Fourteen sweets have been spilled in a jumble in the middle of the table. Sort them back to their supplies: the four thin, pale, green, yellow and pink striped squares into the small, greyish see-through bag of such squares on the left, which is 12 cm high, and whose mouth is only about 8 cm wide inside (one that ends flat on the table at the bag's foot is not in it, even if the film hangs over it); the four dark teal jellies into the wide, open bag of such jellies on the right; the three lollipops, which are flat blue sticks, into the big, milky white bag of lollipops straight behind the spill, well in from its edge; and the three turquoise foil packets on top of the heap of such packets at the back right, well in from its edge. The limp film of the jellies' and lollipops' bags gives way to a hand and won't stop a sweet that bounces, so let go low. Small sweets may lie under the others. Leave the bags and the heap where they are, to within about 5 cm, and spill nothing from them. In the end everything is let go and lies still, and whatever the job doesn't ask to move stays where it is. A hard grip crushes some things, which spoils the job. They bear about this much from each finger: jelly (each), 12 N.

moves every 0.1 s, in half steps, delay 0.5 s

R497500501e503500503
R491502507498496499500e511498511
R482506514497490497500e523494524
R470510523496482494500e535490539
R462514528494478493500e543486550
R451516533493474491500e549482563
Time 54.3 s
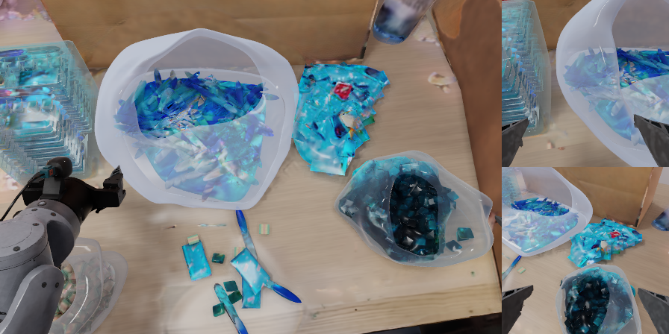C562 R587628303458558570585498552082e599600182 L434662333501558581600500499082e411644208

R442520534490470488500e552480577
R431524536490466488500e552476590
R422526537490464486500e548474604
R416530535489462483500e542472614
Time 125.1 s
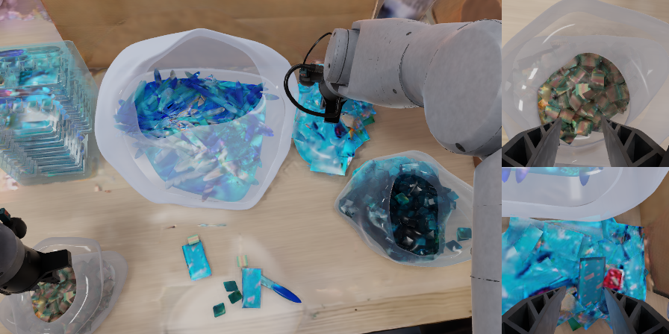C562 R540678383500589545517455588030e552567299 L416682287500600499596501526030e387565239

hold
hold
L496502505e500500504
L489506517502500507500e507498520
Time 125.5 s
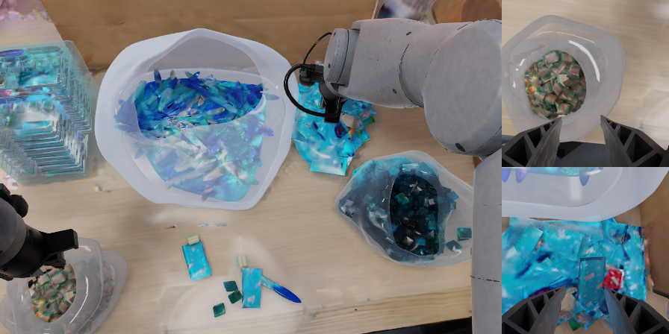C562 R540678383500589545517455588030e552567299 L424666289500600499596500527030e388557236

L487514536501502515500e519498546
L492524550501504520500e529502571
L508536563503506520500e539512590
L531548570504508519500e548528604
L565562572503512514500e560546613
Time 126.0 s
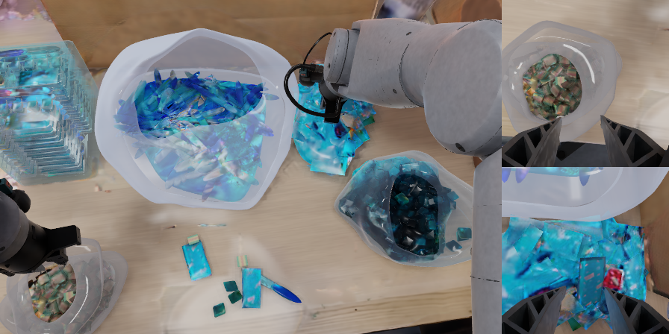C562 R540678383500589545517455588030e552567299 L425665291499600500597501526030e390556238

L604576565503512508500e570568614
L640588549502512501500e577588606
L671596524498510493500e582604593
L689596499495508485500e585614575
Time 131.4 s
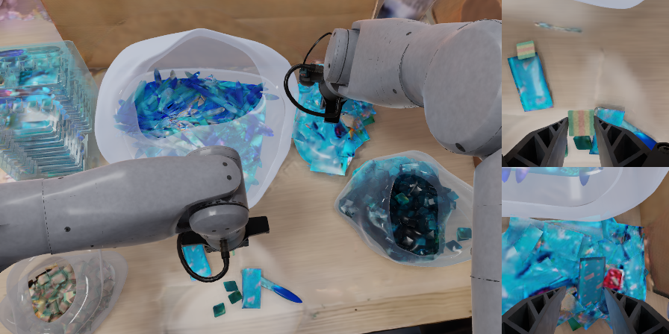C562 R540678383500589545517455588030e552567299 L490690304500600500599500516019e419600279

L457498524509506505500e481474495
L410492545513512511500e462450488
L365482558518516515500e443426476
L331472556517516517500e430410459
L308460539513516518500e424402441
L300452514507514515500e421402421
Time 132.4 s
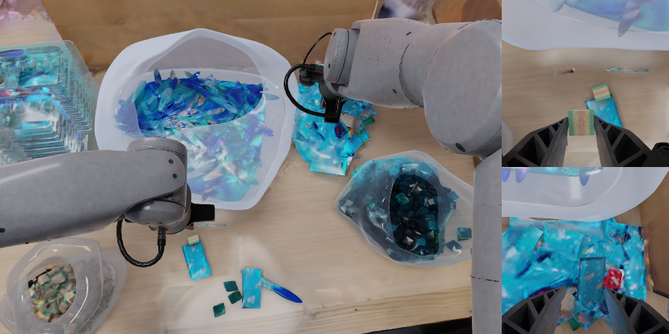C562 R540678383500589545517455588030e552567299 L461686315491599513600509502019e407585272

L441482412487500484500e459486399
L472490421487500482500e470498416
L492496437489500485500e479506437
L501498464495500490500e489506462
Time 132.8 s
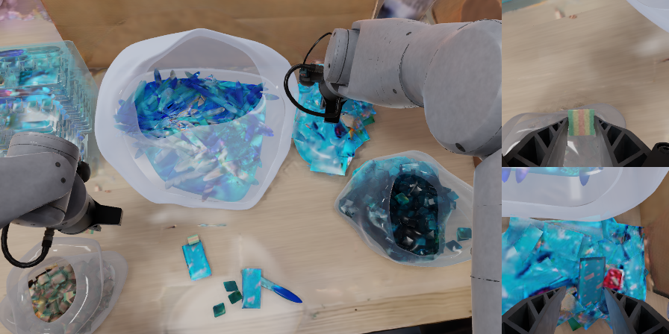C562 R540678383500589545517455588030e552567299 L426677309487598512599514494019e393569254

L501498485e496502483
L500498496
hold
hold
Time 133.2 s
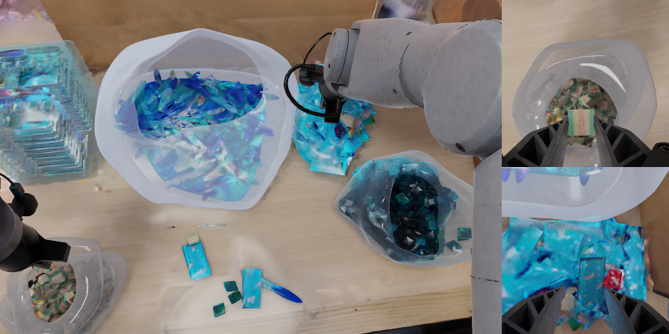C562 R540678383500589545517455588030e552567299 L416675292496600501600504492019e385566236

hold
L502530501
L499560502
L497554497
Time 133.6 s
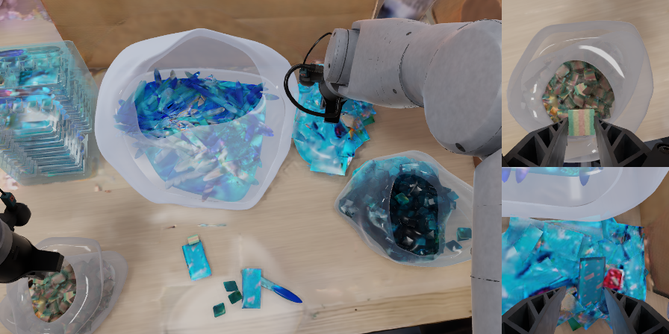C562 R540678383500589545517455588030e552567299 L415674289500600500600500492019e384567232

L497554497e513504544
L499564502e517508551
L495552496
L498554495
L499564504
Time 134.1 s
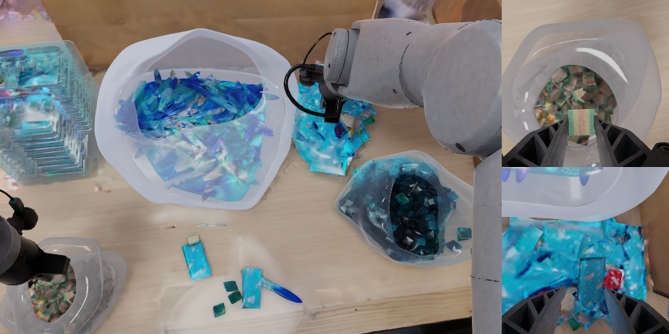C562 R540678383500589545517455588030e552567299 L416681289500600501600500491019e385568236

L497554497
L499532497
L499520502
L499512502500500500514
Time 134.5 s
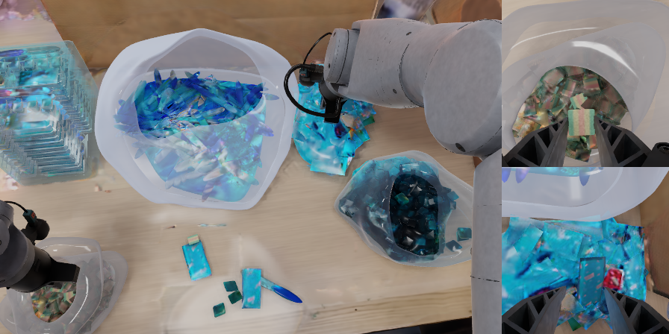C562 R540678383500589545517455588030e552567299 L416691289500600501600500492019e387570243

L499508502500500500511
L499454502500500500507
L499404502
L508378514
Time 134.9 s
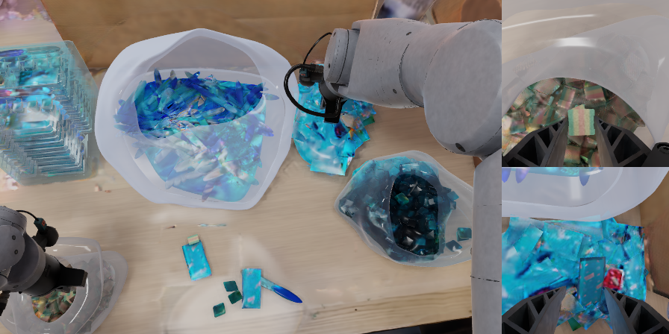C562 R540678383500589545517455588030e552567299 L416700289500600500600500492019e388574248

L514378514
L539386517
L561396521
L573404521e545418523
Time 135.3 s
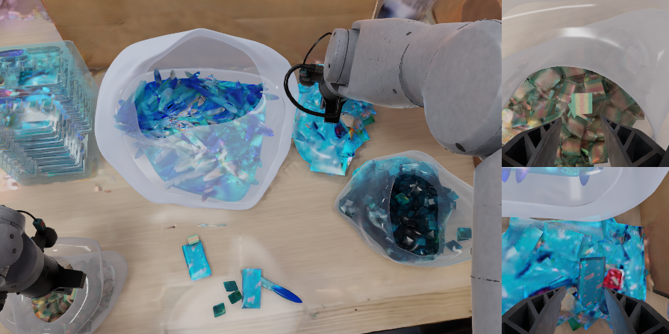C562 R540678383500589545517455588030e552567299 L415695288500600498600500491030e388572247

L578408521e557412530
L542444514502504505500
L510480508503504503500
hold
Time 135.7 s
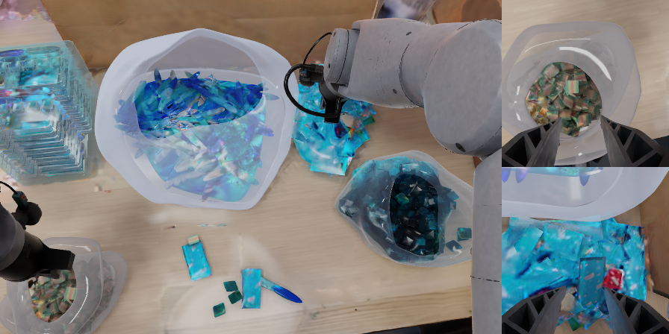C562 R540678383500589545517455588030e552567299 L421673289501600499600499493030e387562237

hold
hold
hold
R480514486497500501500e496502500
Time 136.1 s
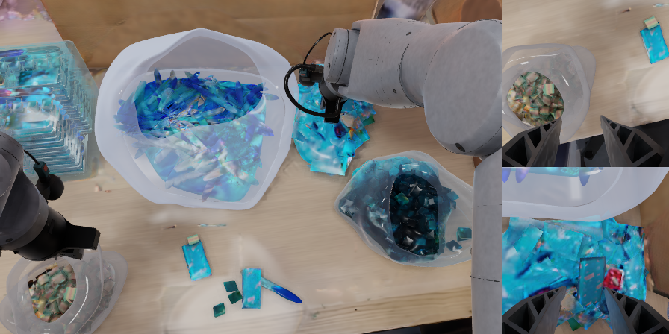C562 R540678383500589545517455588030e552567299 L433659292500600500600500491030e394549241

R428546441490500505500e480508503
R358588372480496507500e462516505
R310614296467490507500e445522505
R372576351475492503500e463516503
R377566317474486501500e459518502
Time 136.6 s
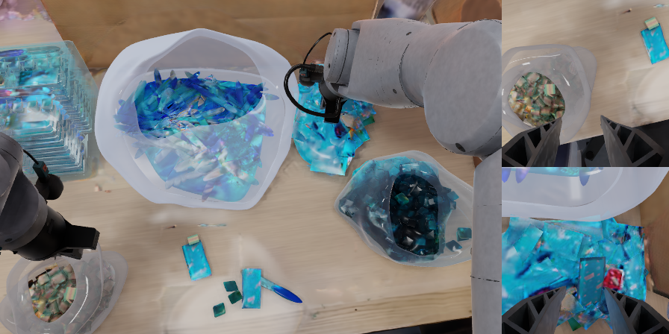C562 R540678383500589545517455588030e552567299 L433659292500600500600500491030e394549241

R364562250468482494500e447522499
R387548289469482497500e456520498
R418524298474478496500e458518497
R435508275476474491500e457518495
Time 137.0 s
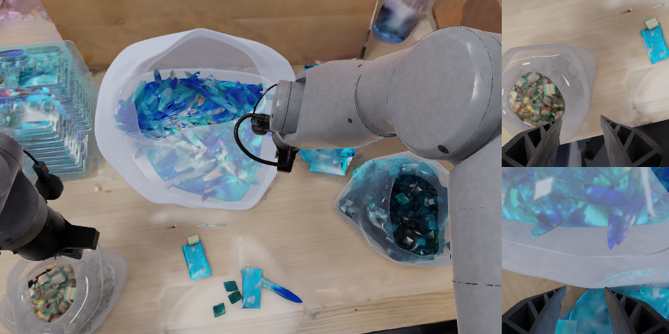C562 R515693358496594533517469593030e545570300 L433659292500600500600500491030e394549241

R435502247469468491500e451522494
R470494341481478495500e470516495
R489496434492490499500e486506497
R497500484
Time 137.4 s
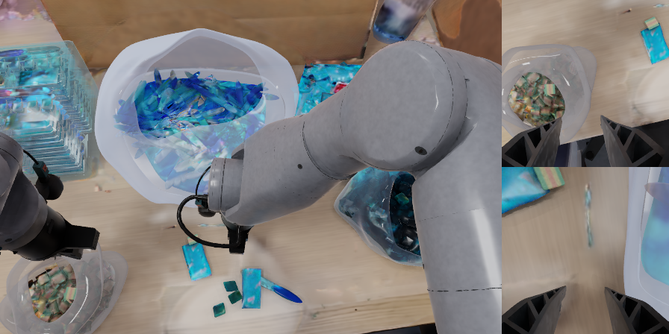C562 R494703320496599515507485599030e537574299 L433659292500600500600500491030e394549241

hold
hold
hold
R500508500500488500500
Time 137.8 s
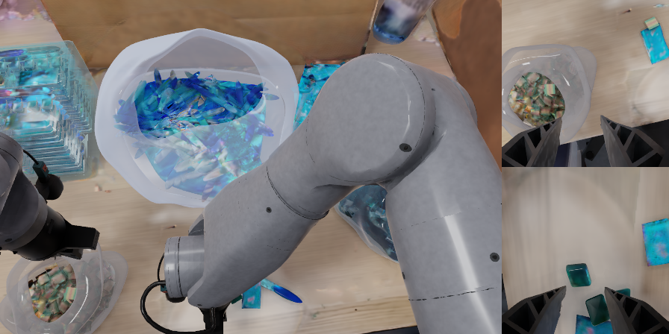C562 R485703284500600500492500600030e531576299 L433659292500600500600500491030e394549241

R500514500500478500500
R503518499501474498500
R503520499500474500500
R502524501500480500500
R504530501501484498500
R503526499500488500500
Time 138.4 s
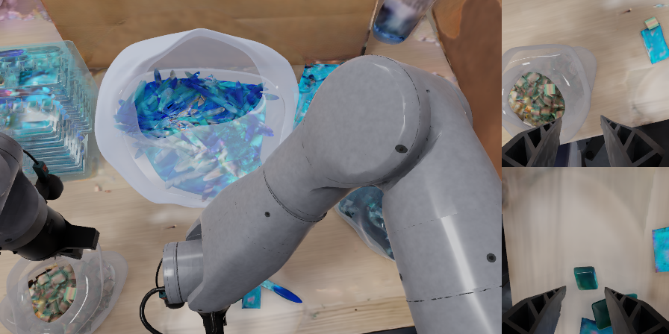C562 R484703283500600500485500599030e529576298 L433659292500600500600500491030e394549241

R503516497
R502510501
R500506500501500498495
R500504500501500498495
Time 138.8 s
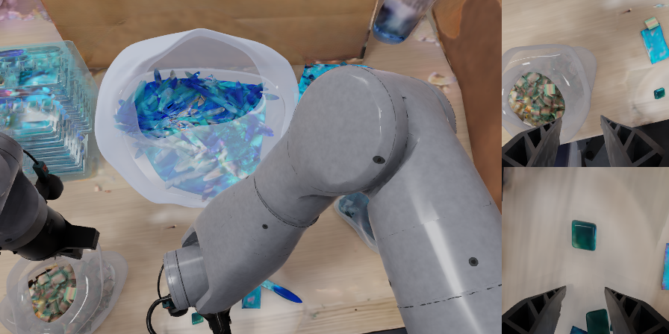C562 R484708283500600500470500595030e526578298 L433659292500600500600500491030e394549241

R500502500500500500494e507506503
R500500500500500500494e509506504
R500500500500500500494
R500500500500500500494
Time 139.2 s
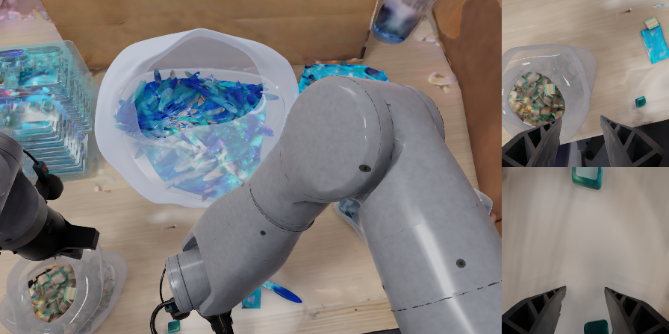C562 R485710283500600500466500594029e525580297 L433659292500600500600500491030e394549241

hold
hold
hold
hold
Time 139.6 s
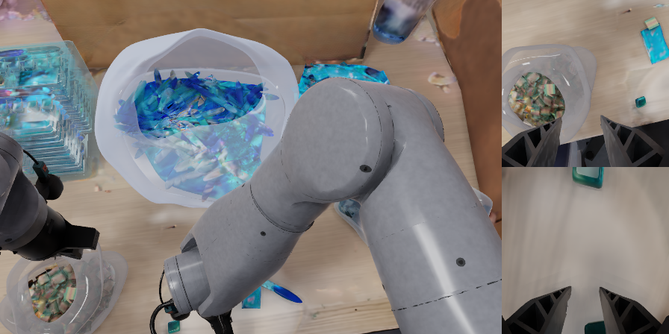C562 R485711283500600500466500594021e525581298 L433659292500600500600500491030e394549241

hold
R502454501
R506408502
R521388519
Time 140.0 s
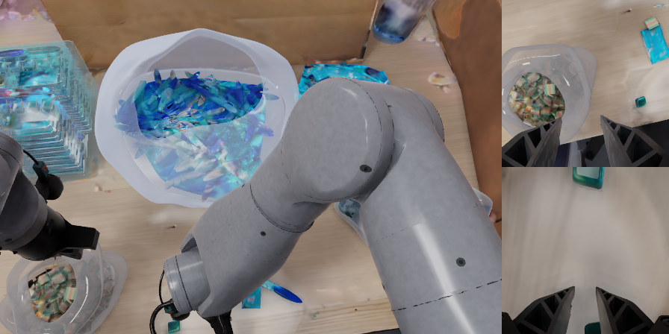C562 R485711283500600500466500594016e526580297 L433659292500600500600500491030e394549241

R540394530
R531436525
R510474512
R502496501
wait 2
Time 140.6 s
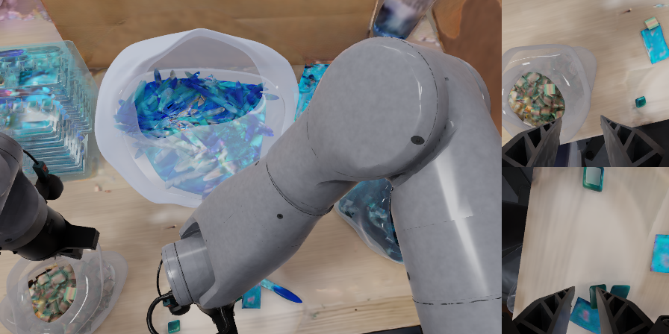C562 R488695283501600499466501594016e531569297 L433659292500600500600500491030e394549241

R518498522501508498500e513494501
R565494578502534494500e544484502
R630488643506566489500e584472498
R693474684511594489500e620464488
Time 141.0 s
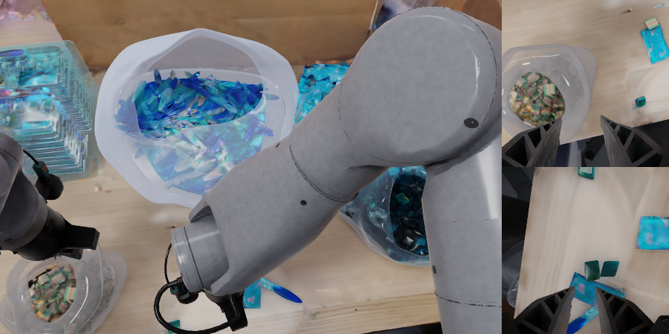C562 R490690286500600500466500594016e536562296 L433659292500600500600500491030e394549241

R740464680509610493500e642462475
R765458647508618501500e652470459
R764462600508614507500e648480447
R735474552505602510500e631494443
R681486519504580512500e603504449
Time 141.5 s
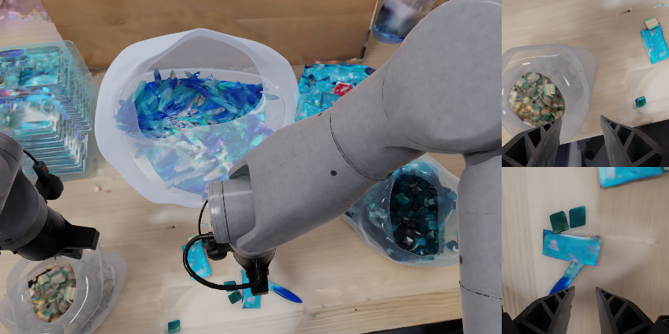C562 R508688303506600501496500600016e546558295 L433659292500600500600500491030e394549241

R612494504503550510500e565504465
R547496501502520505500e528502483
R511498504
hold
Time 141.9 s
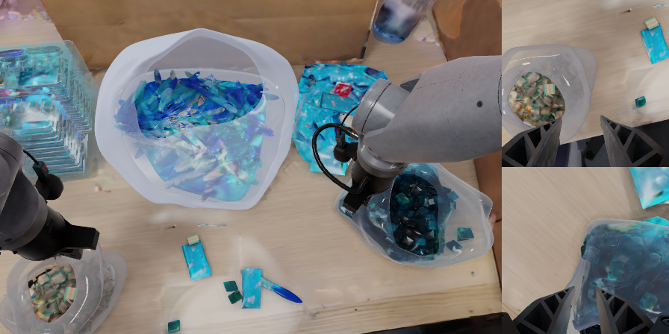C562 R557682327505600499567497574016e573553288 L433659292500600500600500491030e394549241

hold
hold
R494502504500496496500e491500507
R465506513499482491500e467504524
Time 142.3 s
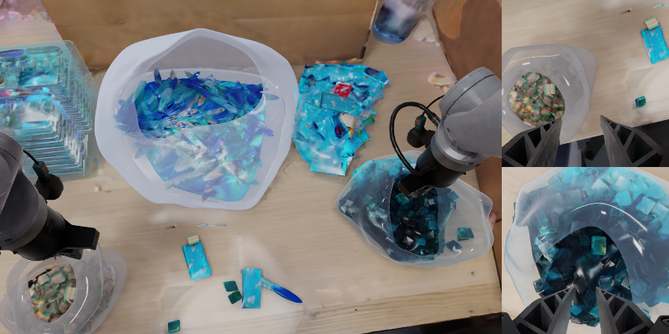C562 R576680329500600500586500551016e585554282 L433659292500600500600500491030e394549241

R422514520497462484500e434510544
R371530518496442477500e400520561
R320550500496426477500e372538567
R269570466494416483500e352558564
R234584419491410490500e340576551
R211588365487410499500e336590532
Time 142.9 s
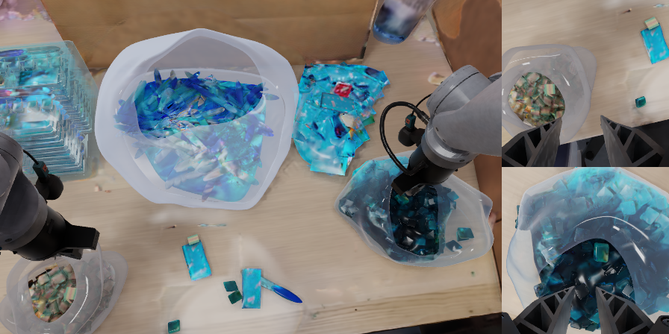C562 R572681330504600500582497558016e580555285 L433659292500600500600500491030e394549241

R319556395490446503500e399558513
R325546368490450509500e404560498
R300538334491442514500e394570488
R343528355487456512500e417554488
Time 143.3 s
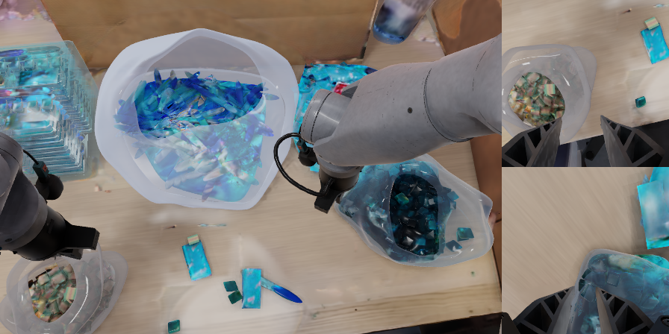C562 R535690330517598504542489590016e557562296 L433659292500600500600500491030e394549241

R376516365489464513500e432546483
R382504372492466514500e438544479
R396500373491472514500e446538479
R460500442496488505500e476518491
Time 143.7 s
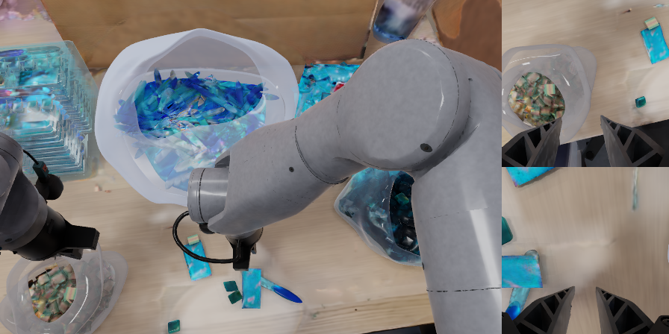C562 R494701307512599506500494600016e535575299 L433659292500600500600500491030e394549241

R492502482
R500502496
R500500496
R500500496
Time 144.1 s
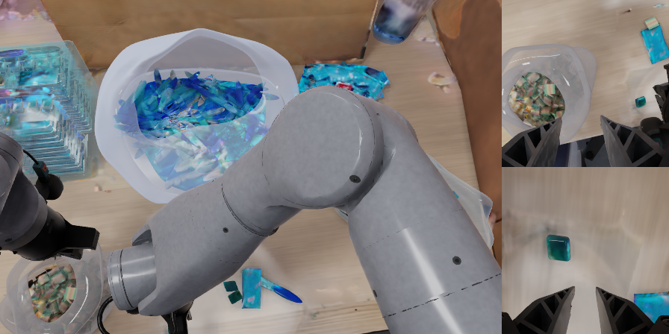C562 R467704281501600501475499597016e521584296 L433659292500600500600500491030e394549241

R500500496
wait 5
R498508499500500500516
R499516497500500500516
R500522500500500500509
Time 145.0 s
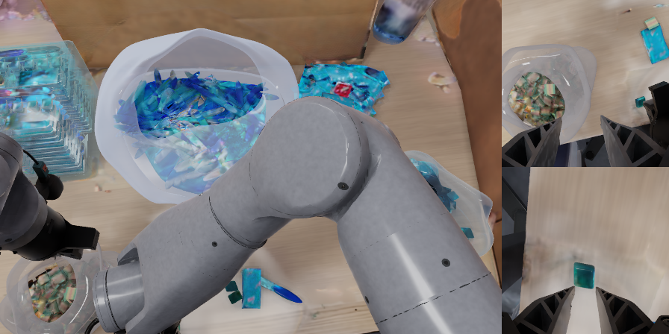C562 R464704276500600500472500596016e518586295 L433659292500600500600500491030e394549241

R501524503
R501524503
R501522503
R501516503e489506494
R501512503
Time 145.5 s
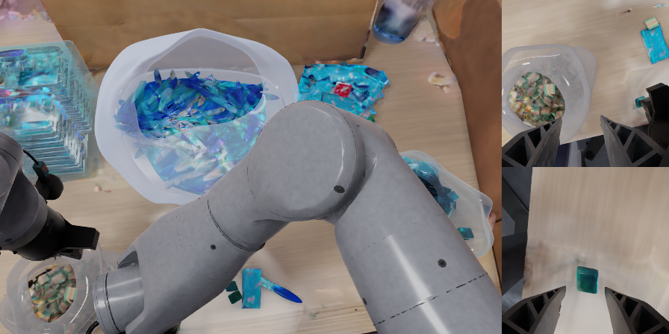C562 R464706275500600500472500596031e518587295 L433659292500600500600500491030e394549241

R500506504501500498495
R500502506500502500495
R500502504500502500494
R501502503500500500494
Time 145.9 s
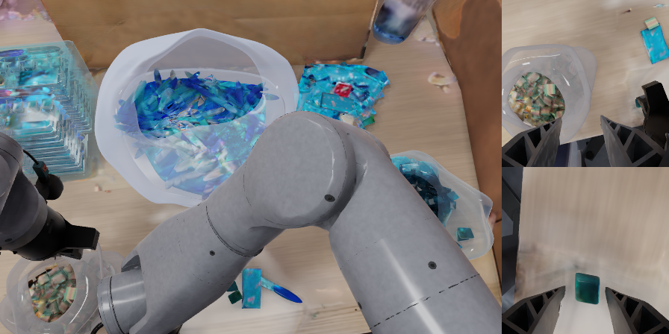C562 R464710275500600500472500596031e517590294 L433659292500600500600500491030e394549241

R500500504502500501494
R502500505502500501494
R501500503500500500494
R501500503500500500495
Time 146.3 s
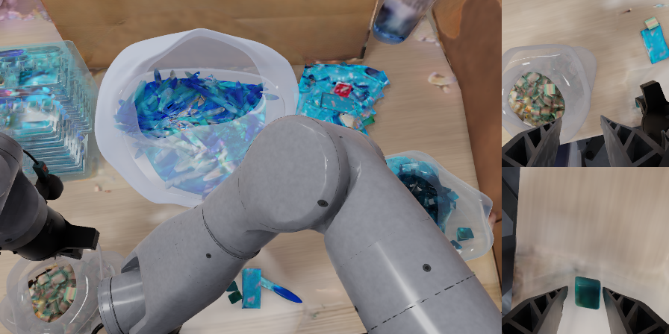C562 R464711275500600500472500596027e516590294 L433659292500600500600500491030e394549241

R500500504
hold
hold
hold
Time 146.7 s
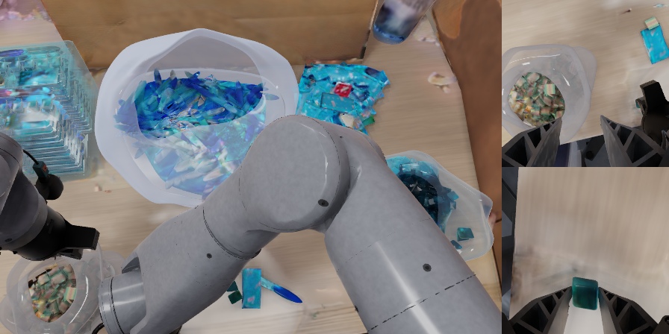C562 R464711275500600500472500596018e516590294 L433659292500600500600500491030e394549241

R500454500
R500406500
R507382509
R521384519
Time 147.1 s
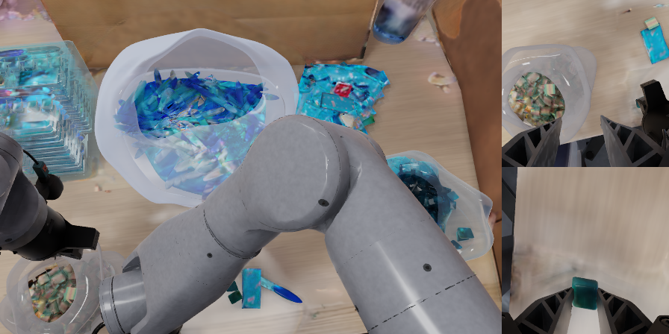C562 R464711275500600500472500596015e516590294 L433659292500600500600500491030e394549241

R545396528e543384493
R559406535e549378484
R546444532
R514478518
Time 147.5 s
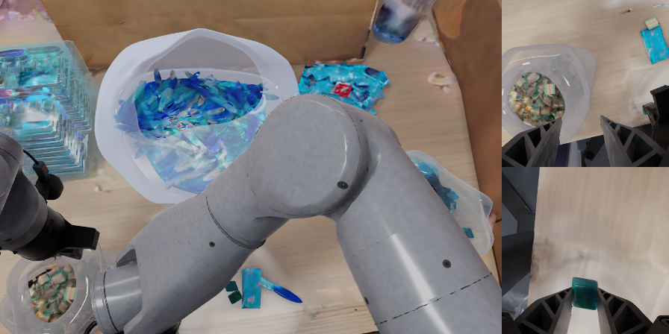C562 R465700275500600499472501596015e519582295 L433659292500600500600500491030e394549241

hold
hold
hold
R510500514501506498500e506498500
